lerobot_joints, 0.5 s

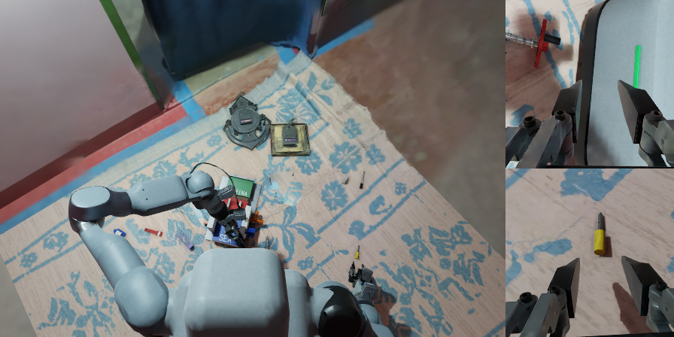R joints -115 54 27 83 48 16 6, 150 -484 53, 68 -19 -71, -27 -96 1, 39. L joints -10 -48 81 -98 -67 43 49, 211 18 288, -58 -49 -65, -71 -9 69, 31. Camera 48 -24 1555, 35 0 -94, 0 -100 0
{"right_j1.pos": -115.4, "right_j2.pos": 53.9, "right_j3.pos": 27.1, "right_j4.pos": 83.5, "right_j5.pos": 48.0, "right_j6.pos": 16.2, "right_j7.pos": 5.9, "right_grip.pos": 38, "left_j1.pos": -10.4, "left_j2.pos": -47.7, "left_j3.pos": 81.5, "left_j4.pos": -98.3, "left_j5.pos": -67.3, "left_j6.pos": 43.3, "left_j7.pos": 48.9, "left_grip.pos": 31}

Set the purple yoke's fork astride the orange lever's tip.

{"right_j1.pos": -115.4, "right_j2.pos": 53.9, "right_j3.pos": 27.1, "right_j4.pos": 83.5, "right_j5.pos": 48.0, "right_j6.pos": 16.2, "right_j7.pos": 5.9, "right_grip.pos": 38, "left_j1.pos": -17.1, "left_j2.pos": -48.0, "left_j3.pos": 90.0, "left_j4.pos": -99.6, "left_j5.pos": -76.3, "left_j6.pos": 41.9, "left_j7.pos": 41.8, "left_grip.pos": 31}
